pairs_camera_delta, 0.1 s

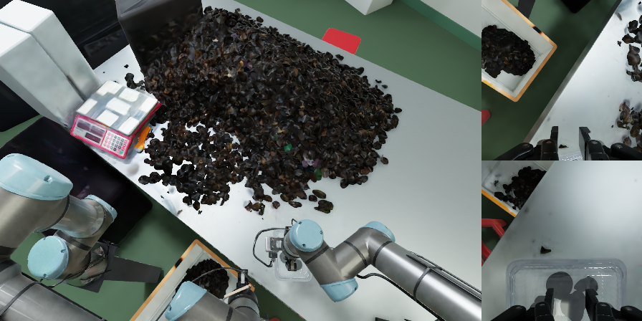R 162 319 882, 1 45 89, 3 -89 45, 40. L 6 365 747, 0 8 100, 1 -100 8, 27. Camera 1018, 0 -45 -89

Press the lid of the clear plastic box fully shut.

R: position x=+68 y=-19 z=-41 rotation rx=+0.2 ry=-0.3 rz=+0.2 grip=+11 | L: position x=+0 y=+0 z=+0 grip=-1
